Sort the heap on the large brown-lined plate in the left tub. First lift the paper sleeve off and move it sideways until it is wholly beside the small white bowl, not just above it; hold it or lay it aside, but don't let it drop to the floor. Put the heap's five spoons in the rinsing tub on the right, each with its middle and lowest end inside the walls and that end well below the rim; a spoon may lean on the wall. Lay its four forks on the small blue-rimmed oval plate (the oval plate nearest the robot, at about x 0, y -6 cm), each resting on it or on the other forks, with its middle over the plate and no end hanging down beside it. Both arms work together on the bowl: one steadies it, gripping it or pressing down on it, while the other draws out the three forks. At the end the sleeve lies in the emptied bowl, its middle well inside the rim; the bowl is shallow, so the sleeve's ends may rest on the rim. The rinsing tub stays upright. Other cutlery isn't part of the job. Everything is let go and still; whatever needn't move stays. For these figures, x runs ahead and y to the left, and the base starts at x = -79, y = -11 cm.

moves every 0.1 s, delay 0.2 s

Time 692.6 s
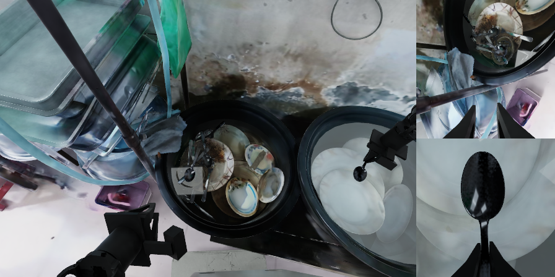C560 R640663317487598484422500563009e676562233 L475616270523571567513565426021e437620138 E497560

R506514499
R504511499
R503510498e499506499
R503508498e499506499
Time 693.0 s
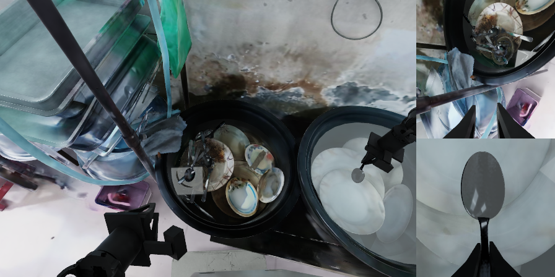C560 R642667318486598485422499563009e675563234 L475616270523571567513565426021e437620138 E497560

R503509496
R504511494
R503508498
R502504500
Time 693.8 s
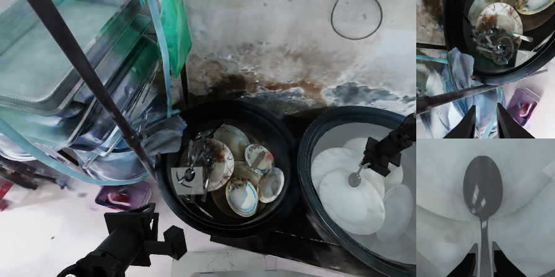C560 R644673317487598484422500562021e675566234 L475616270523571567513565426021e437620138 E497560

hold
hold
hold
hold
hold
hold
hold
R500498500
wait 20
R492477502
R485455504
R476442506
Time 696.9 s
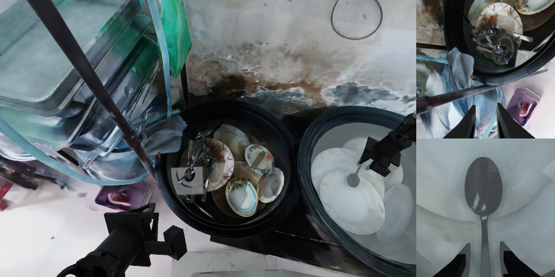C560 R644673316487598483421500561029e675565234 L475616270523571567513565426021e437620138 E497560

R478438513503501500500
R473456509502498500500
R469472505501496500500
R466479504501495500500
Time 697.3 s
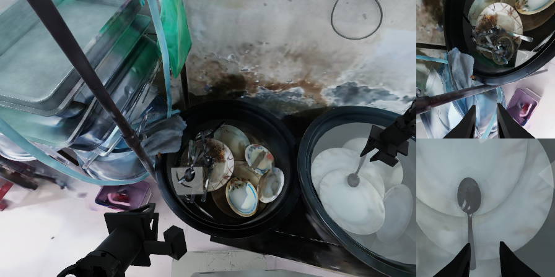C560 R636656318487598482421500561029e676561232 L475616270523571567513565426021e437620138 E497560

R475488502500496501500
R474493503500495501500
R470497504500494500500
R462497505501492500500
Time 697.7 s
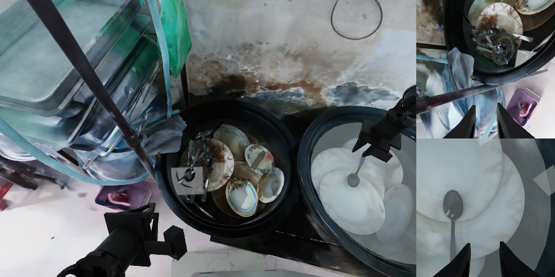C560 R624648318488598482417500556029e675561235 L475616270523571567513565426021e437620138 E497560

R469497504501494501500
R471497503500494500500
R469498503500494499500e491513515
R463499504501493500500e488516519
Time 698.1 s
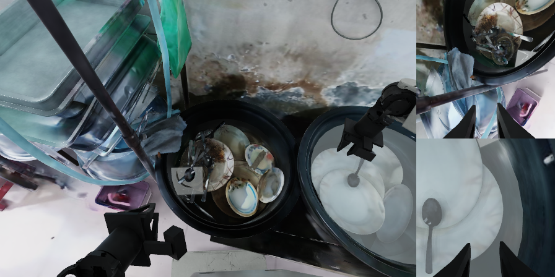C560 R613648319488597481413499549029e673564241 L475616270523571567513565426021e437620138 E497560

R467500502501495502500
R470506496498494500500
R469503500499494499500
R463501504500493500500
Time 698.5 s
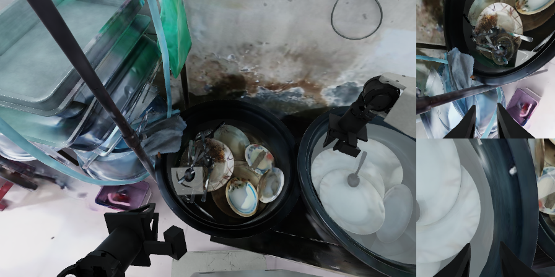C560 R601647322490598482409498541029e669569248 L475616270523571567513565426021e437620138 E497560

R469500503500494501500
R471500503501494500500
R469502505501494500500
R463503505500493500500
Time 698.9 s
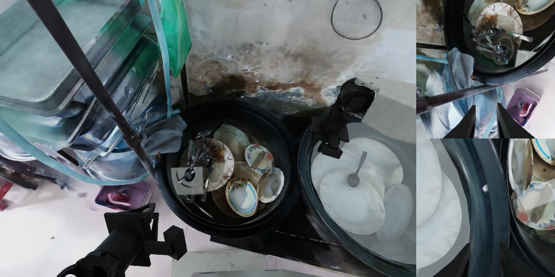C560 R590649322492598480406499533029e665574255 L475616270523571567513565426021e437620138 E497560

R471501504500494500500
R471501505500495500494
R470503507500495500494
R465505508500494500493
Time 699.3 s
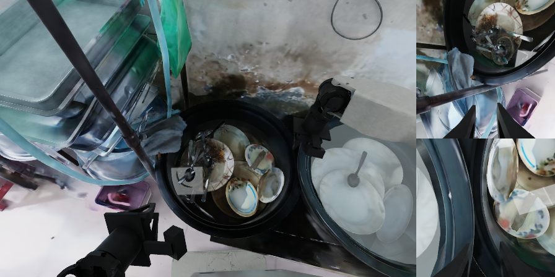C560 R578650324493598479403499525028e659578262 L475616270523571567513565426021e437620138 E497560

R470503504500495500500
R471503505501496500500e482500521
R470504509501496500500e479499523
R465503513501495500500
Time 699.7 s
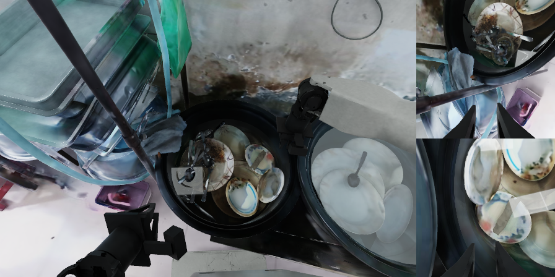C560 R567653325495597478402499519021e652582270 L475616270523571567513565426021e437620138 E497560

R471499510501496501500
R471502507501496500500
R470506509500496500500
R466509512500495499500
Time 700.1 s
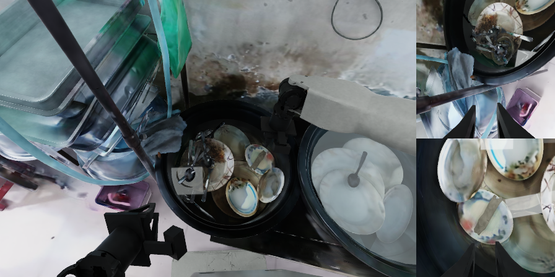C560 R557655329496598479401499514021e645583277 L475616270523571567513565426021e437620138 E497560

R471505505500496501500e478497519
R471504505500495501500e478495519
R472502512501495500500
R466504517501496500500
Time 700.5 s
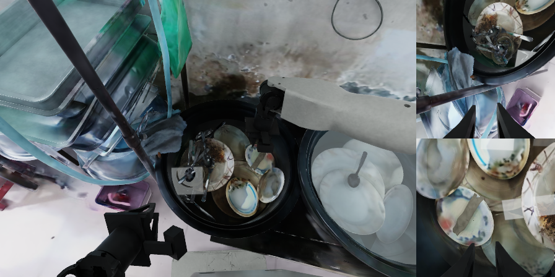C560 R546659331498597478400499508021e635586284 L475616270523571567513565426021e437620138 E497560

R471503507501496500500
R470504505500495500500
R469506508500495500500
R467509512500495500500
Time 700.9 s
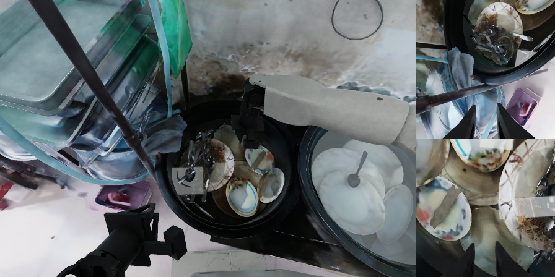C560 R535661336499598479400499502021e626587291 L475616270523571567513565426021e437620138 E497560

R472504505500496500500
R471504504500496500500
R469507507501496500500
R465510511501495500500
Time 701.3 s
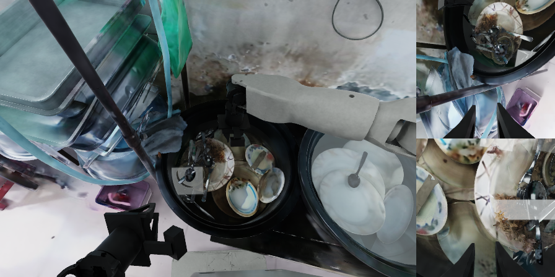C560 R526664339500598478400499497021e616589295 L475616270523571567513565426021e437620138 E497560

R471504505500496501500
R470504504500496501500
R469507507500495500500
R469510510500495499500
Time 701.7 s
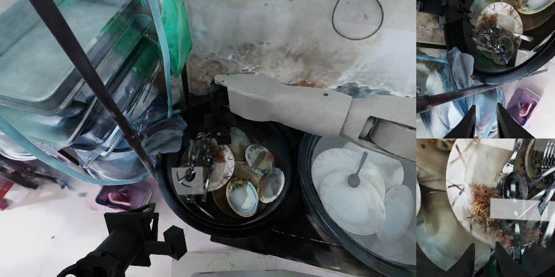C560 R514667342501598479400499491021e604591299 L475616270523571567513565426021e437620138 E497560

R471505504500496501500
R480508499
R491514498
R499517499500500499500
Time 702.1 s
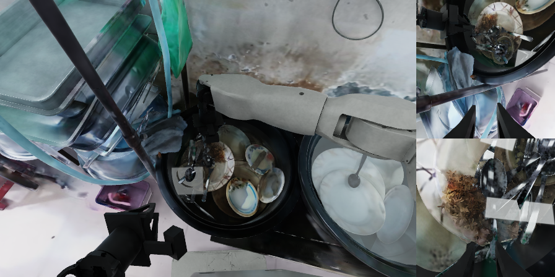C560 R505670346503598480401500486021e594592301 L475616270523571567513565426021e437620138 E497560

R499515497
R496511497
R494507498
R495506498
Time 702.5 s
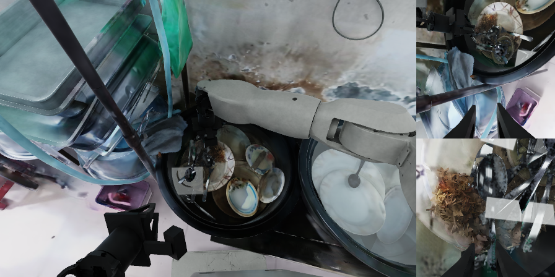C560 R504676346503598480401500485021e591595300 L475616270523571567513565426021e437620138 E497560

R497506499500499500500
R498507498
R497506497
R497503498
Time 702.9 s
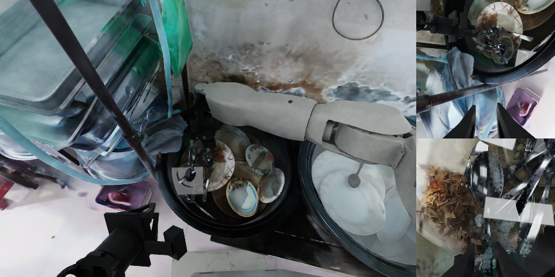C560 R503678346503598480401500484021e589596300 L475616270523571567513565426021e437620138 E497560

R498500499e498504497
Re498503497
hold
hold
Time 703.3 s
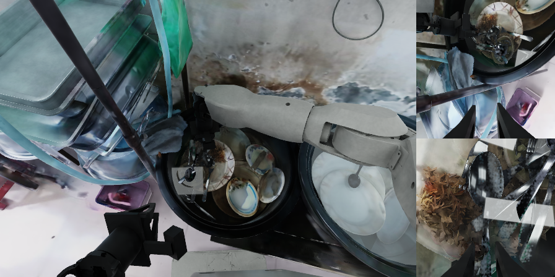C560 R502680345503598480401500484021e588597299 L475616270523571567513565426021e437620138 E497560

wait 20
R500501501
R500504502
R499506503
R499507502
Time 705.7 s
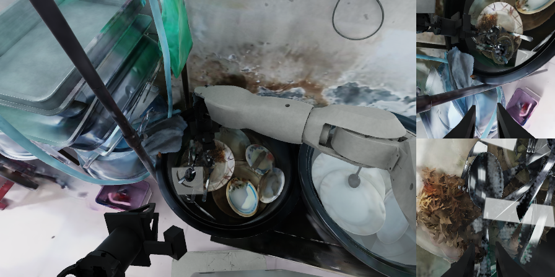C560 R503681345503598480401500484021e588598298 L475616270523571567513565426021e437620138 E497560

R499507502
R499506502
R499503501
R499503500
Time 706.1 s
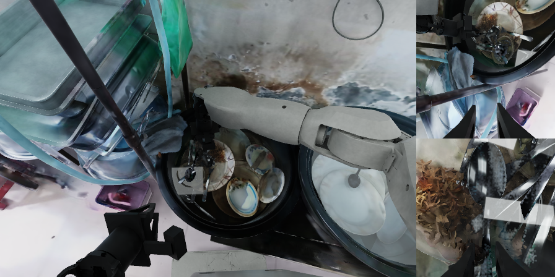C560 R502684346503598480401500484021e586599298 L475616270523571567513565426021e437620138 E497560

R500505499
R500506499
R500506497
R500506498
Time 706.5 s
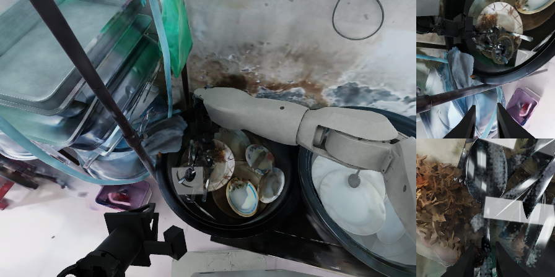C560 R502685347503598480401500484021e585599298 L475616270523571567513565426021e437620138 E497560

R500500500
R500500500
hold
hold
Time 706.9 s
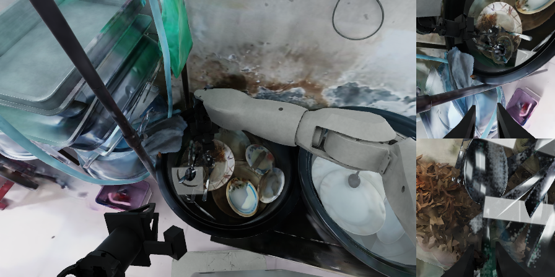C560 R502686347503598481401499484021e585600298 L475616270523571567513565426021e437620138 E497560

R501500499500500500494
R501500499500500500494
R500500499500500500490
R500500499500500500492
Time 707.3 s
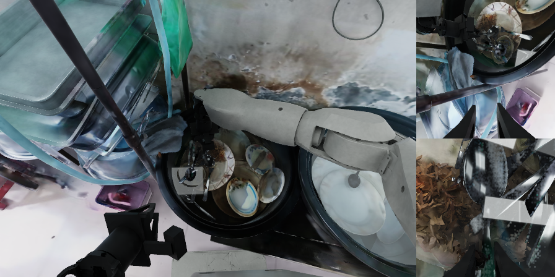C560 R502686347503598480401500484017e585600298 L475616270523571567513565426021e437620138 E497560

R500499499500500500493
R500499499500500500494
R500499500500500500495
R500499500500500500495
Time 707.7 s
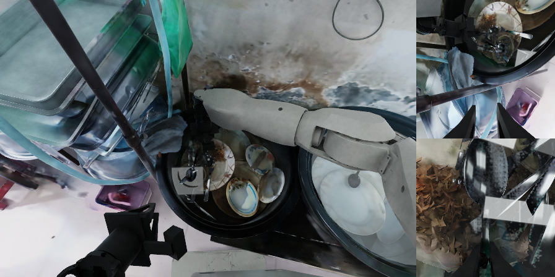C560 R502686347503598480401500484010e585600298 L475616270523571567513565426021e437620138 E497560

R500499500500500500504
hold
hold
hold
hold
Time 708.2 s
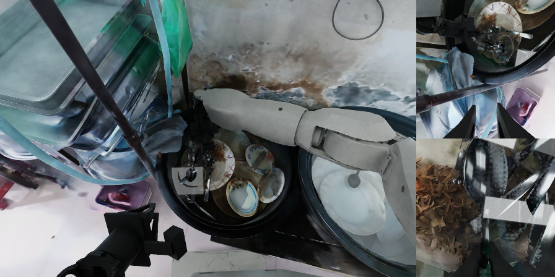C560 R502686347503598480401500484010e585600298 L475616270523571567513565426021e437620138 E497560

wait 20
R501489500
R501479501
R511462502
R523450505
R540449504502507500500
R550454501503514500500
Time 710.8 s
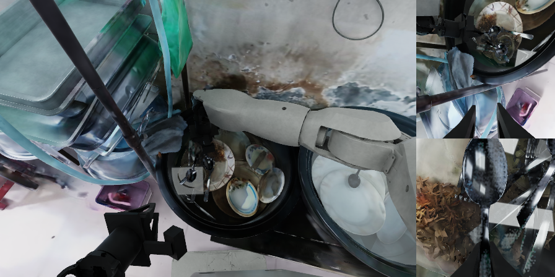C560 R503681342504597478402500481010e589598298 L475616270523571567513565426021e437620138 E497560

R550467493501514500500
R545474489500512500500e553482491
R539478489500510500500
R525483497501506500500
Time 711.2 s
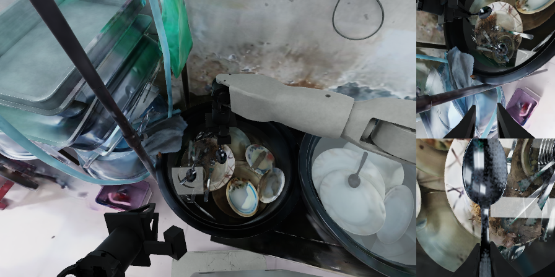C560 R518666341500598480400499497010e608591297 L475616270523571567513565426021e437620138 E497560

R522480497501507500500
R524476495501509501500
R529474492501509501500
R527482498501507500500e528482492
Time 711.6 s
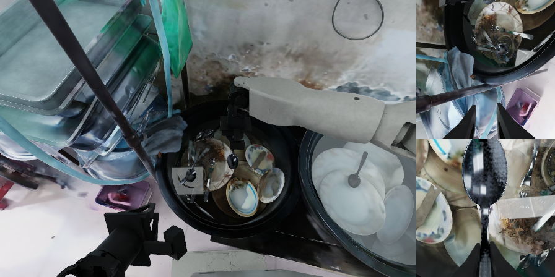C560 R528662335499598478400500507010e620588293 L475616270523571567513565426021e437620138 E497560

R522484499501506499500e522482494
R516482500502505500500
R513483497501504501500
R513485499501504501500
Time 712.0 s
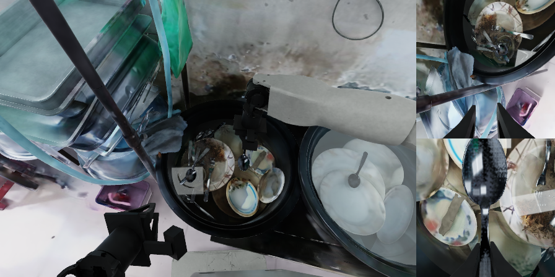C560 R538658332498598478401501516010e630584289 L475616270523571567513565426021e437620138 E497560

R513488501501504500500
R510488502501503500500
R506488501
R506488501501502501500
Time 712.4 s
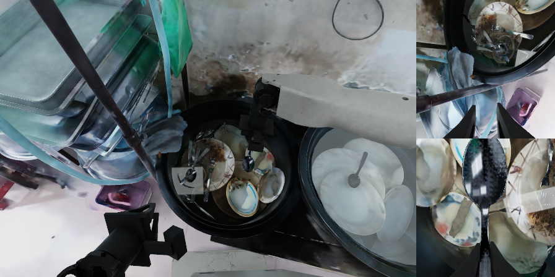C560 R542655330496598479402501520010e634582287 L475616270523571567513565426021e437620138 E497560

R507488502501503501500
R508489502501503500500
R505490503
R502491503e503490501
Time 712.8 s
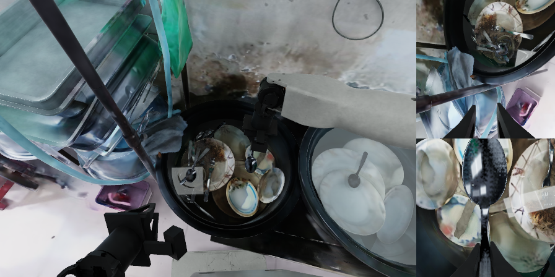C560 R544654329495598478403501523010e637581285 L475616270523571567513565426021e437620138 E497560

R500492504e502491502
R500491505
R500492504
R500493503
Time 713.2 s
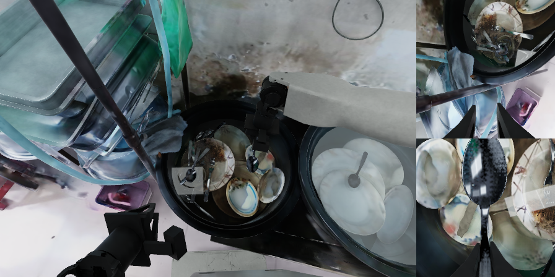C560 R545653329496598479403501524010e638580285 L475616270523571567513565426021e437620138 E497560

R500495502
R500496502
R500496502
R500497501
R500498501
hold
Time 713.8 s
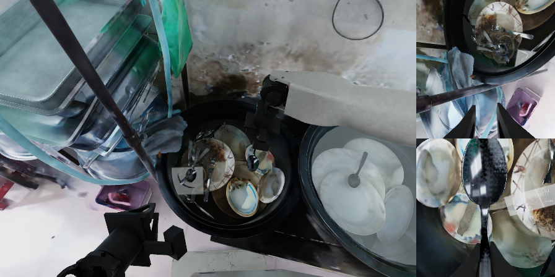C560 R545652330496598479403501524010e638579285 L475616270523571567513565426021e437620138 E497560

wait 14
R515496499500503500500
R530494498500506500500
R542493498500508500500
R531496500500506500500
R528496499500505500500
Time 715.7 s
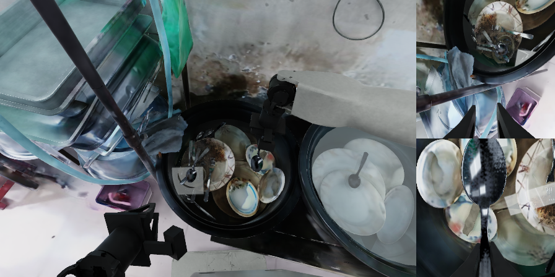C560 R548651329494598479403500526010e641578283 L475616270523571567513565426021e437620138 E497560

R529494497500505500500
R536492496500507500500
R530495498500506499500
R530496499500506500500
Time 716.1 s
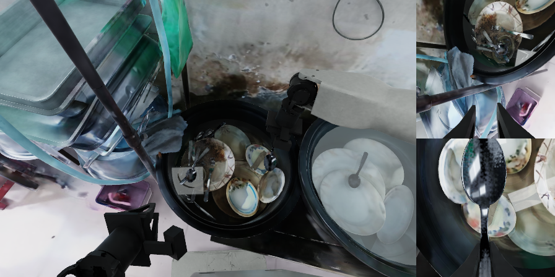C560 R560649328493598480406499533010e649575276 L475616270523571567513565426021e437620138 E497560

R531495497499506500500
R536493496499507500500
R529496498500505499500
R529497498500505500500
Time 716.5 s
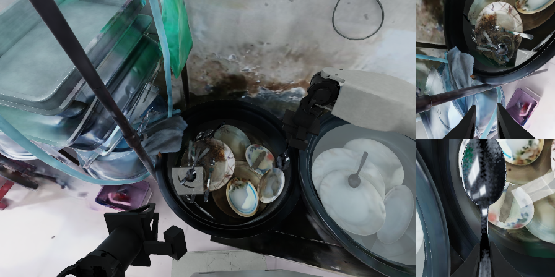C560 R571647328491598481409499541010e657572269 L475616270523571567513565426021e437620138 E497560

R531496497500505500500
R537495496500506500500
R530497497500505499500
R528498497500504500500
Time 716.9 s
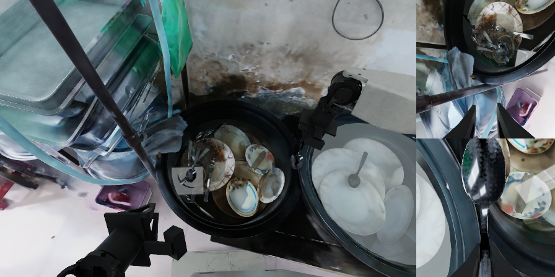C560 R584646327490598482412500548010e663569261 L475616270523571567513565426021e437620138 E497560

R530497497500503500500
R537497495499503500500
R529498496
R529499496500503500500
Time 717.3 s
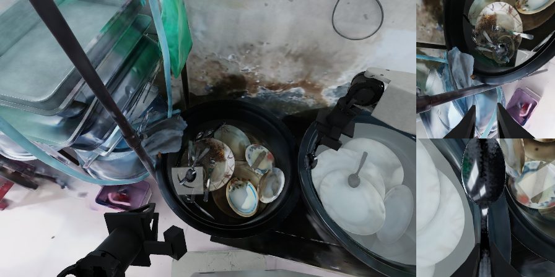C560 R595645326489598483415499552010e668566254 L475616270523571567513565426021e437620138 E497560

R531500495500503500500
R538500494500503500500
R530499496499503499500
R529501496499503500500
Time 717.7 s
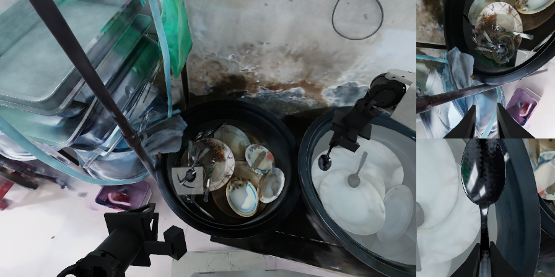C560 R606645324488598483417499555010e671563247 L475616270523571567513565426021e437620138 E497560

R531502495500503500500
R537503493500503500500
R530502494499503499500
R527509495
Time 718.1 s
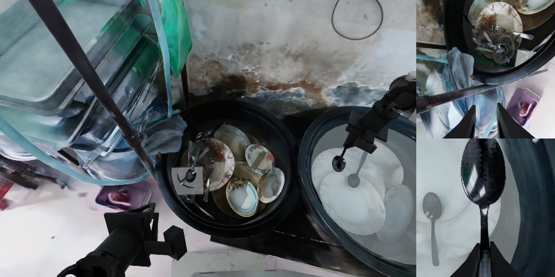C560 R617645323487598484418498558010e674561241 L475616270523571567513565426021e437620138 E497560

R527516495500502500500
R531521492
R531528491498502499500
R526532492
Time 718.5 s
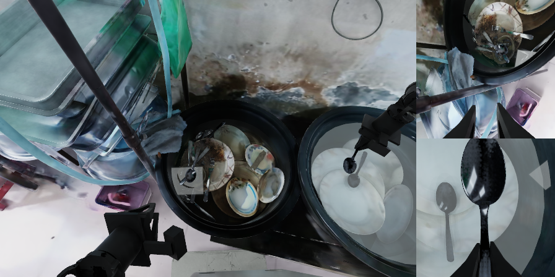C560 R627649322486598485420497560010e675560236 L475616270523571567513565426021e437620138 E497560

R517532494
R508522495e498509499
R505518496e498509500
R505519495
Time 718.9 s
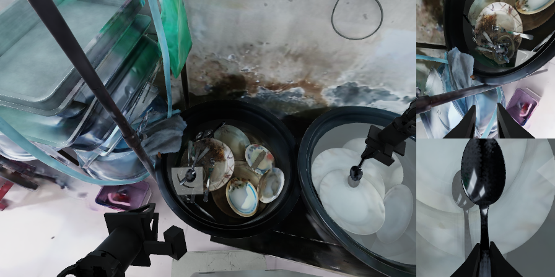C560 R638660320487598484422499562010e676562234 L475616270523571567513565426021e437620138 E497560

R507522492
R505517494
R503512498
R502509498
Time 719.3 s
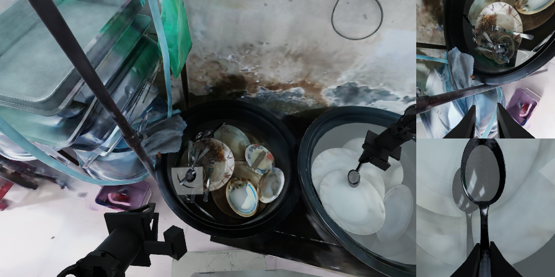C560 R640667319486598484422499562010e675564235 L475616270523571567513565426021e437620138 E497560

R502508498
R502507498
R503508498
R502509496
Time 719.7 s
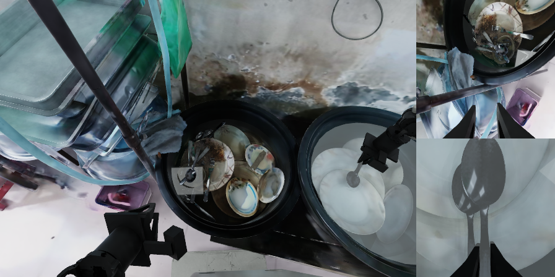C560 R641670319486598484422499562010e674566235 L475616270523571567513565426021e437620138 E497560

R501506497500500500520
R500502498500500500520
R500500498499500500515
R501500498
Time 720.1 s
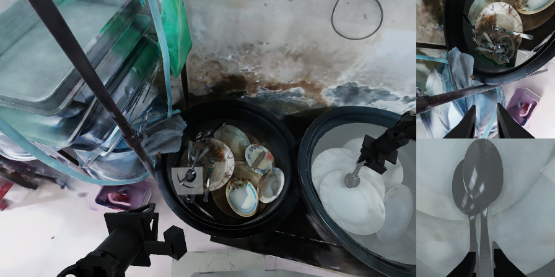C560 R641672319486598485422499562021e674566236 L475616270523571567513565426021e437620138 E497560

hold
hold
hold
hold
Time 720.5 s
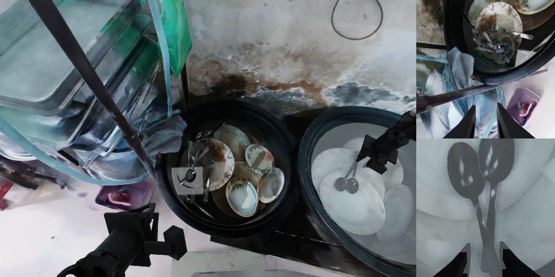C560 R642672319486598485422499562029e674566236 L475616270523571567513565426021e437620138 E497560

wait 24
R492476502
R484454504
R475443505
R476437514504500500500
